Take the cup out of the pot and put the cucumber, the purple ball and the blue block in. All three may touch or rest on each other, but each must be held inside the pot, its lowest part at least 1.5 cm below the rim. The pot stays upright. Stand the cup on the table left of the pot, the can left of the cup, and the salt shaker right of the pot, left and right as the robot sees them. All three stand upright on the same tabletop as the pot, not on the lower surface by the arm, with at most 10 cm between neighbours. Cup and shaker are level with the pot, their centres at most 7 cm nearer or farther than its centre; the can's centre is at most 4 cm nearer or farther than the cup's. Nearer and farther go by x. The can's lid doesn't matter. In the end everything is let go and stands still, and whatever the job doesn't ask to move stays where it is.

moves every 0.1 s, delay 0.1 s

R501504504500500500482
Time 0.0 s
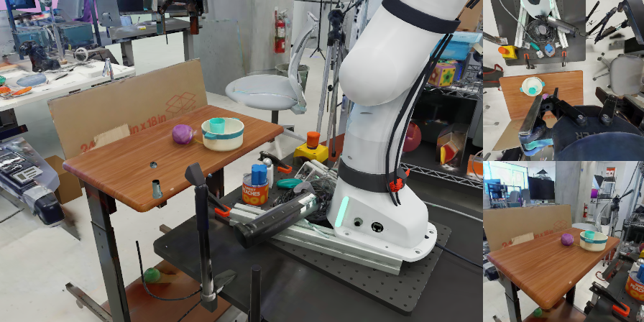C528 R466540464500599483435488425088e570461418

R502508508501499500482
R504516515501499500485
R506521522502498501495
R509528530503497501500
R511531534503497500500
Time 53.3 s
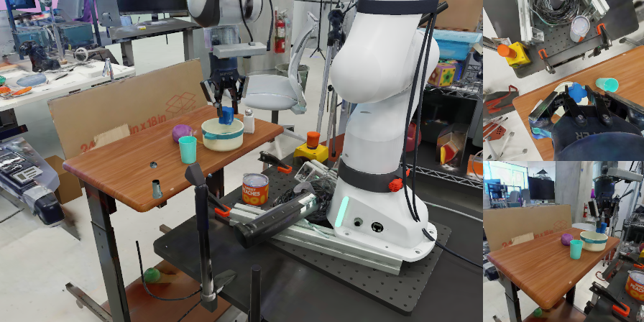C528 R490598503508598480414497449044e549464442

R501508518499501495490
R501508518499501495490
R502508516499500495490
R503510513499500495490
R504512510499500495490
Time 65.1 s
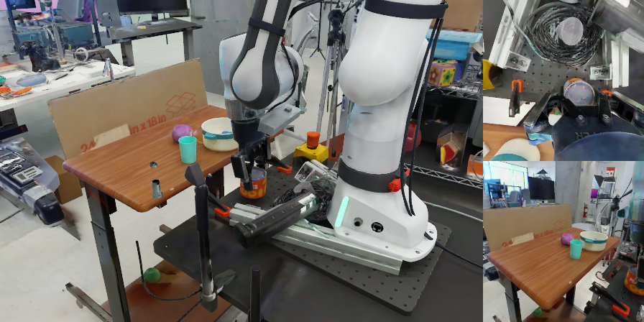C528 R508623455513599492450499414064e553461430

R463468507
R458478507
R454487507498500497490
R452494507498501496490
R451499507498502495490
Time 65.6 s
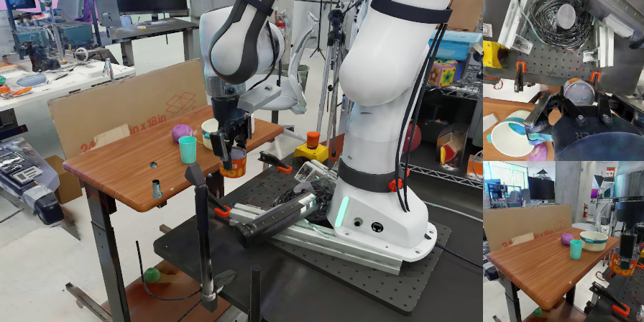C528 R495612459511599493451499413064e557461426

R450502507498502494490
R450504508498501494490
R450504510499501494490
R450504512499501494490
R451504513499501494490
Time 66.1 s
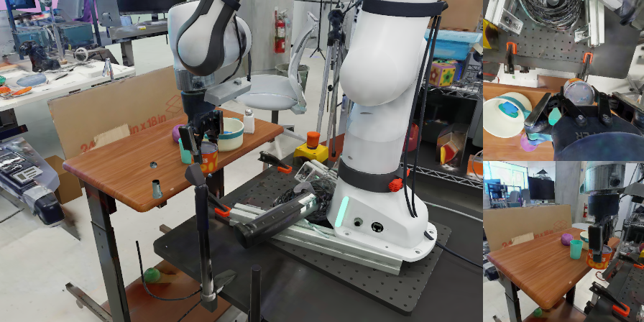C528 R477610462510599492451498413064e547463432

R450504513500501494490
R450504513500500495490
R453505512500500495490
R465506510500501494490
R470507509500501494490
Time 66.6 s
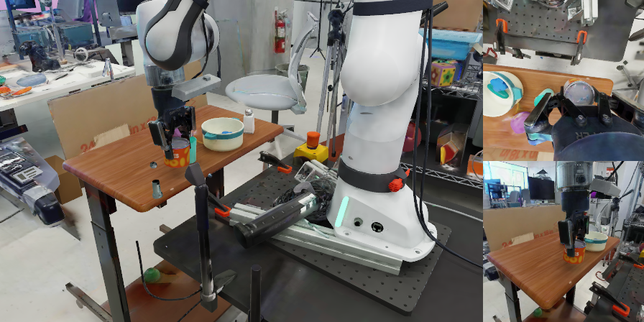C528 R460609465510599491451497413064e537467438

R474507509500501494490
R475506508501501495490
R480506508501501495490
R483507507501501495490
R487508506501501495490
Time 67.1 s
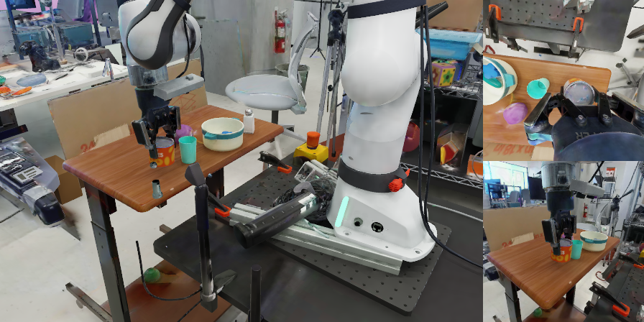C528 R451610467510599491451497413064e531470442

R489509506501501495490
R490509506501501495490
R492508505501501495490
R494510505501501495490
R497511504501501494490
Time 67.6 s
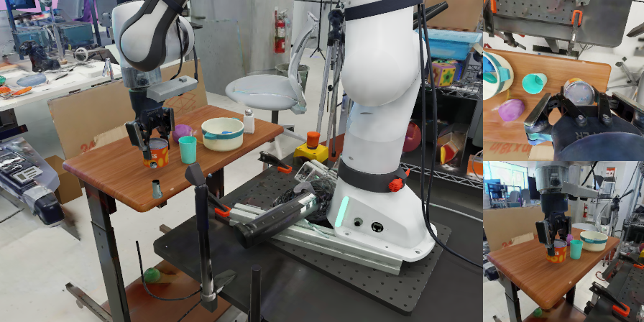C528 R447611468510599490451497413064e528472443

R499510504501501494490
R499508504501501495490
R499506504501501495490
R499505505502501495490
R500504505502501495490
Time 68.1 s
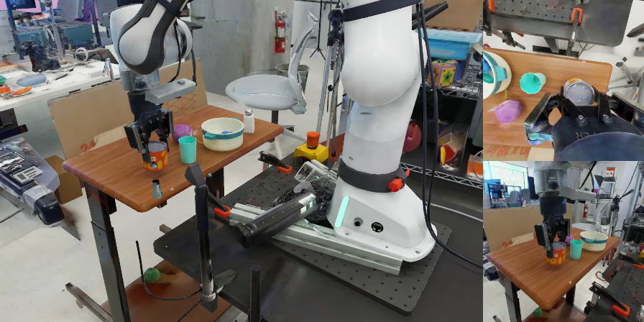C528 R447613468511599490451497413064e526473444

R500504504502501495490
R500504504501501495490
R500504504501501495490
R500505504501501495490
R500505504501501496490
R501505504501501496490
R500505504501501496490
R500505504501501496490
R500509504501501496490
R500513504501501496490
R500518504501501496490
R499521505501501496490
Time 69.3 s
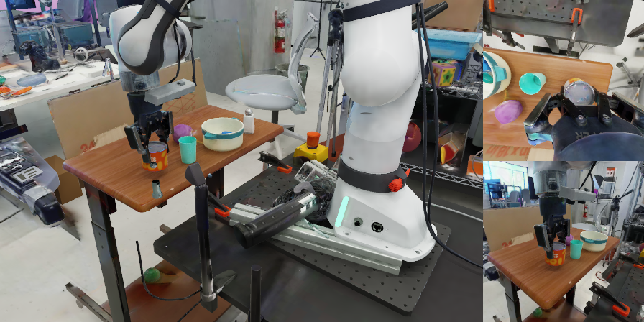C528 R447614467512599490451497413064e526473444

R498520506502501497490
R496518507502501497490
R496515507503501498490
R496513508503501498490
R496511508503501498524
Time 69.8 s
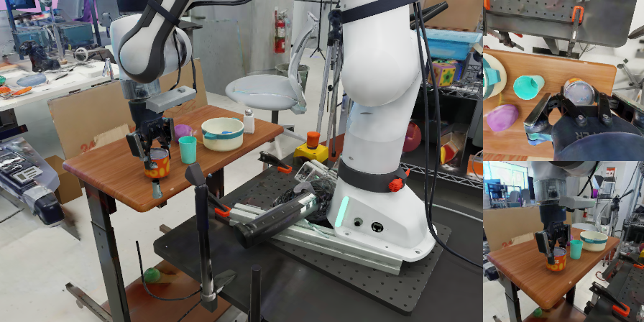C528 R448618467513599489451497413064e524475446

R496510507502501498524
R496509507502501498524
R496508507502501498517
R496502507502501498509
R497496507502501498500
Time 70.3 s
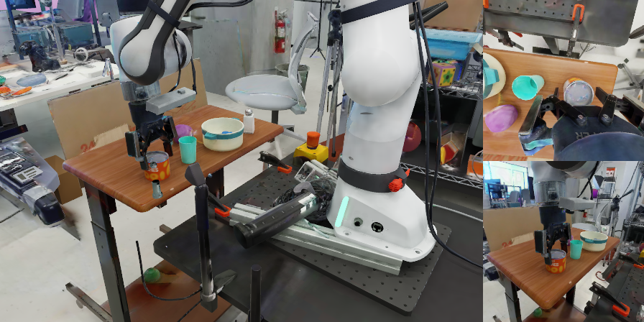C528 R447619467513599489451497413087e523475446

R497487508502501498500
R499478509502501497500
R504472519503502498500
R508469528503503498500
R513473538503505499500
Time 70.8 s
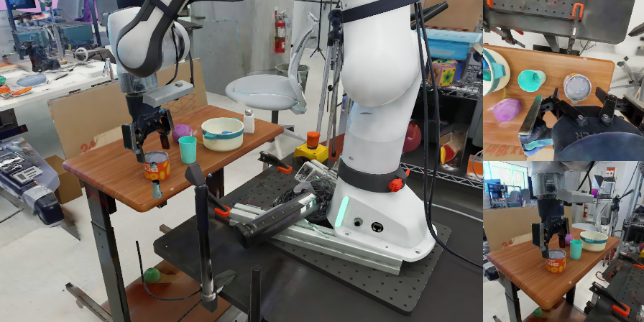C528 R445613470511599491450498413087e525474445

R516479544503505499500
R517487548503505500500
R518492548502505500500
R516495547503505501500
R514496547503505502500
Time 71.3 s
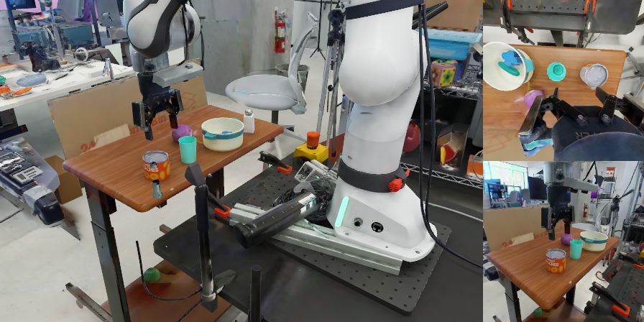C528 R449606485507600494444499417088e530471446

R511496548503505502500
R510497548503505502500
R509497549503505503500
R508498547503504503500
R506500535502503502500
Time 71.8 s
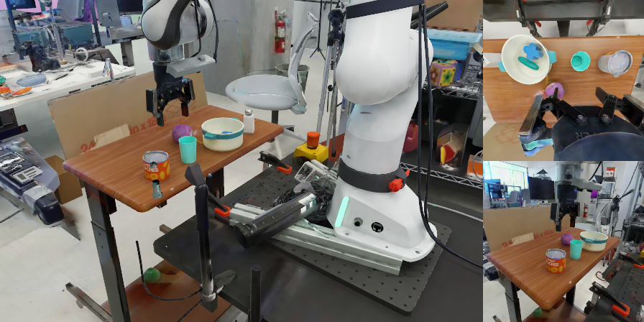C528 R453604502502600498439500421088e533471449

R504502530
R502504526501502500500
R501505525
R501507523500502500500
R500510521
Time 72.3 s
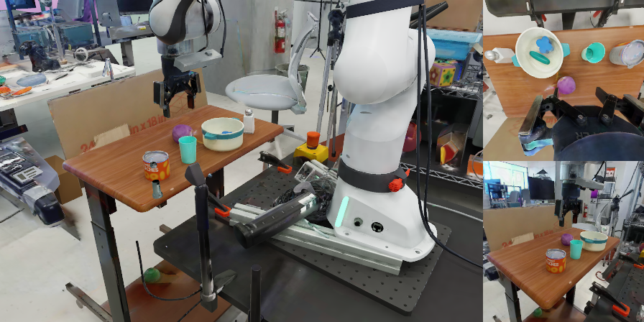C528 R455602511500600500436500423087e534471450

R500512519
R499513518
R499513517
R498512515
R498513512
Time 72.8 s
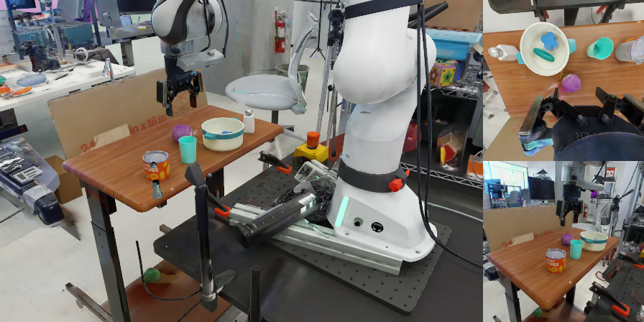C528 R456603515500600501436500423088e533472452

R498515510
R498514508
R498512508
R498510508
R498508508
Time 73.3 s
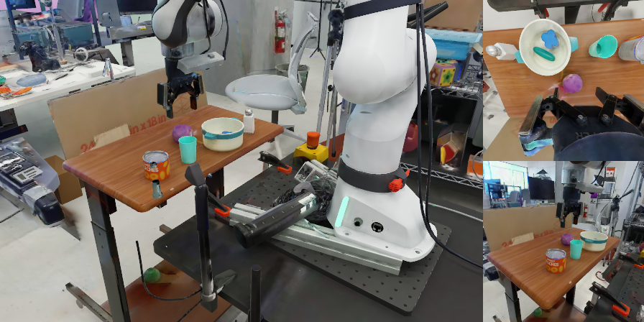C528 R456604516500600501436500423088e532473453

R498508508
R498508508
R498508507
R498506504
R498503501
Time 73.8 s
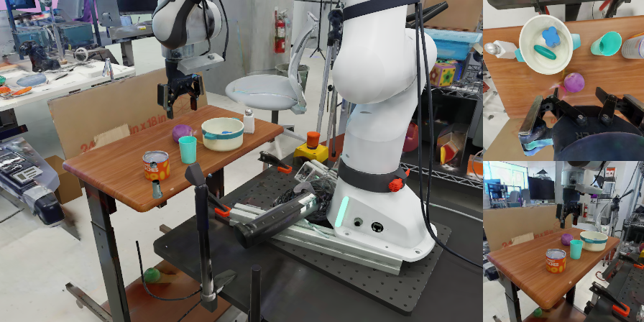C528 R456606518500600500436500424088e532474455

hold
hold
R500499498
R500499498
R501500498
